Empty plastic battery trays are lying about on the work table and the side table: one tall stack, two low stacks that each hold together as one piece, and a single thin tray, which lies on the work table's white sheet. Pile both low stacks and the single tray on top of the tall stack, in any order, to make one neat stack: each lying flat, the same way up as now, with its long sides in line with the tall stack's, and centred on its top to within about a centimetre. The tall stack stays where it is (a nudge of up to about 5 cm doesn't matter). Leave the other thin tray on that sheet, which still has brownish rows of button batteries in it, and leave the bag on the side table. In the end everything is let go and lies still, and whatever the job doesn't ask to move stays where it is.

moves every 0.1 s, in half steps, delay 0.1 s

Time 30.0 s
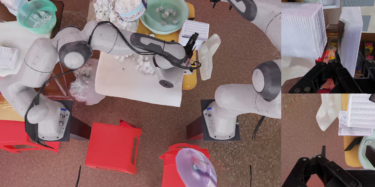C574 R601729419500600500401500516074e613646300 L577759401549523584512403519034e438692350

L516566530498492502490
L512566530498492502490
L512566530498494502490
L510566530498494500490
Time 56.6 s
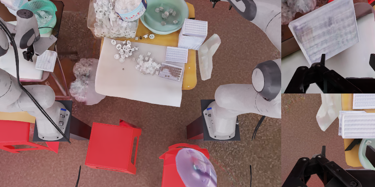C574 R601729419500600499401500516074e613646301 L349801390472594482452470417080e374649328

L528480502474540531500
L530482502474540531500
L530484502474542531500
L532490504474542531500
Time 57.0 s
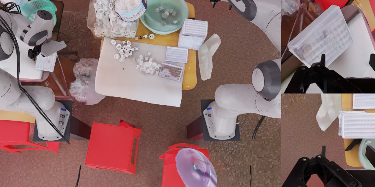C574 R601729419500600499401500516074e613646301 L355798388455587479442453433080e378649328

L534496505476542531500
L538502505477540533500
L542506506481540536500
L544510506481542536495
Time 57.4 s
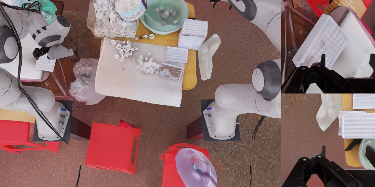C574 R601729419500600499401500516074e613646301 L361796386438577483437439452080e382649330

L546514506483542536495
L548516506483542536494
L550520507483542536500
L552522507483542536500
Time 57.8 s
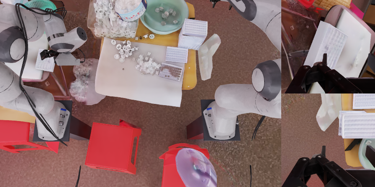C574 R601729419500600499401500516074e613646301 L367797385424565494440426471074e388651335

L552524507485542536500
L550528507485542536495
L548532506485542538495
L539542509485542536500
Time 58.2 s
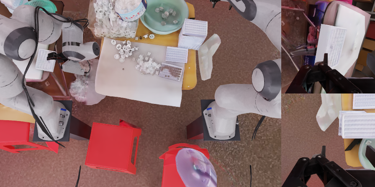C574 R601729419500600499401500516074e613646301 L374798384415551509448415488070e396656341

L533550511487542537500
L521560511489540535500
L511568512489540533500
L502568512492536531500
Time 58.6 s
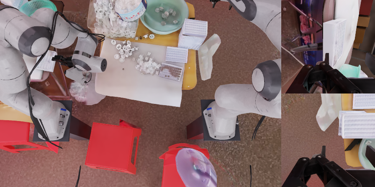C574 R601729419500600499401500516074e613646301 L378802384412538527461408502068e405663349

L498566514492534529500
L485558518495524524500
L477552523496516518500
L466542528496506512500
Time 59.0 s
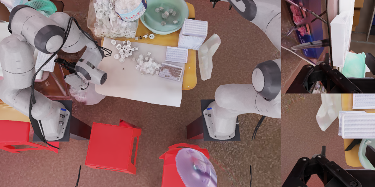C574 R601729419500600499401500516074e613646301 L377809385414529542472404510068e412672356

L462534529497502510500
L466526526497498508500
L471524522497498506500
L474524517
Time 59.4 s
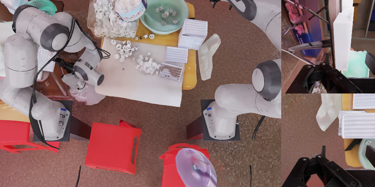C574 R601729419500600499401500516074e613646301 L372812388414527544476404511068e413675360

L476526515
L476528511
L483526508
L483528508
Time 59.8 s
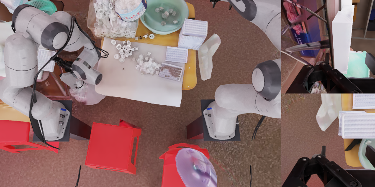C574 R601729419500600499401500516074e613646301 L369812390414526544476403510068e412676361

L483528508
L483528508
L485528506496496501500
L489528505496496501500
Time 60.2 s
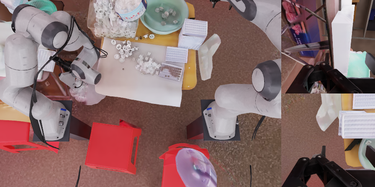C574 R601729419500600499401500516074e613646301 L368813391414525545477403510068e412677362

L492526503494496501500
L494526503494498501500
L494526501494498501500
L494526501494496501500
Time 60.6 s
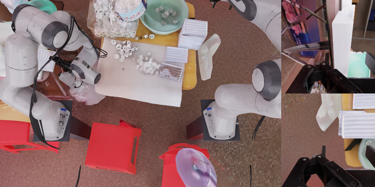C574 R601729419500600499401500516074e613646301 L367813391414525545477403510068e412677362

L492526501494496501500
L492524501494496501500
L494524501494496501500
L494524501494496501500
L494524501494496501500
L494524501494496501500
L494524501494496501500
L494524501494496501500
L496520499
L498512500
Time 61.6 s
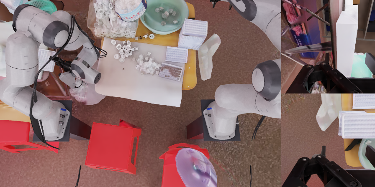C574 R601729419500600499401500516074e613646301 L366815391413525543477403510068e412679364

L500506500
hold
hold
hold
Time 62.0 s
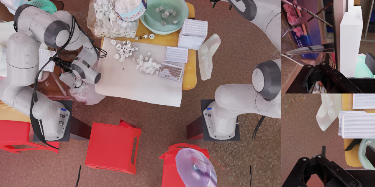C574 R601729419500600499401500516074e613646301 L366816391413525543477403511068e412680365

L502500500498502500460
L502500500498502500460
L500498502498502500460
L500498502498502500460
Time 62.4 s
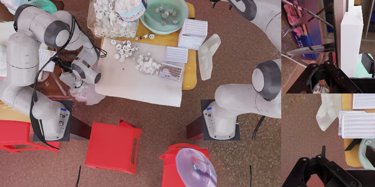C574 R601729419500600499401500516074e613646301 L366816391413526542477403511051e412680365

L500498502500500500460
L502498500500500500462
L502504498498500498468
L502504498498500498468
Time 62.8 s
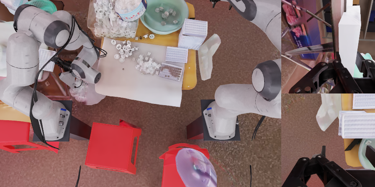C574 R601729419500600499401500516074e613646301 L366815392413525543478403511032e412680364

L502504498498500498468
L502504498
L502504498
L502504498
L502504498
L502490498
L502478498
L502452498
L500428498
L496402497
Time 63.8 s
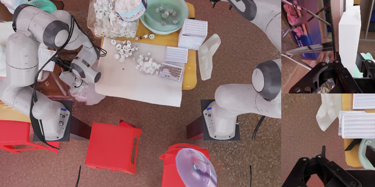C574 R601729419500600499401500516074e613646301 L366815392413526543477404512032e411678363

L493384495
L491402491
L492426487
L492450485
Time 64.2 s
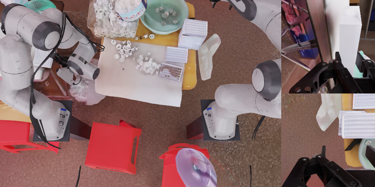C574 R601729419500600499401500516074e613646301 L367805394414527543476404513032e407669357

L492464483
L492472485
L495476489
L497478495
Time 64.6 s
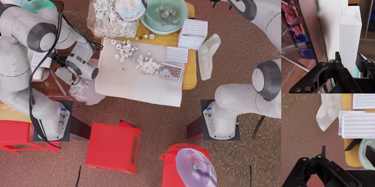C574 R601729419500600499401500516074e613646301 L366802392414528543475404513032e405666354

L497478495
L496478497
L496478497
L496478497
L496478497
L498478498
L498478498
L498482500
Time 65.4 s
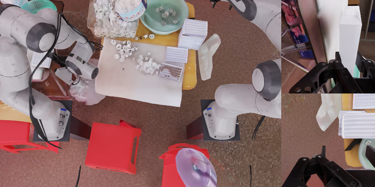C574 R601729419500600499401500516074e613646301 L366802392414528542475404513032e405665353

L496484499
L496486499
L496488499
L498488500
L498488502
L498488502
L498488502
L498488502
L498488502
